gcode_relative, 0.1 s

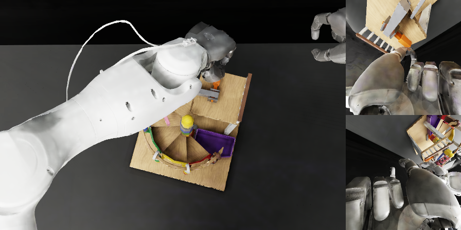R 583 -269 250, 2 26 -97, -100 6 0, 23, tips -48 -78 195, -44 -108 195, -26 -77 96, -8 -80 90, 10 -86 79. L 547 -78 199, -5 -26 -96, 98 -22 0, 0, tips -40 92 185, -40 97 186, -25 79 99, -6 81 93, 14 87 84. Camera 260 33 1030, 20 0 -98, 2 -100 0

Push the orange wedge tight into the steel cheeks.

T1 G91 G1 X0.0 Y0.0 Z0.0 A0.0 B0.0 C0.0 S25.5
T2 G91 G1 X-1.1 Y0.7 Z0.3
